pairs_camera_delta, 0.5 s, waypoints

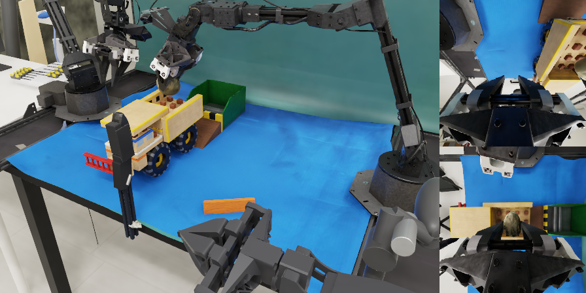R -131 -160 952, -43 63 65, 48 -45 75, 38. L -291 -173 998, -13 95 30, 87 25 -42, 34. Camera 546, 0 -86 -51

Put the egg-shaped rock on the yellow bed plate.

R: position x=+0 y=+17 z=+10 rotation rx=+0.1 ry=+0.0 rz=+0.0 grip=-38 | L: position x=+0 y=+0 z=+0 rotation rx=+0.0 ry=+0.0 rz=+0.0 grip=+1
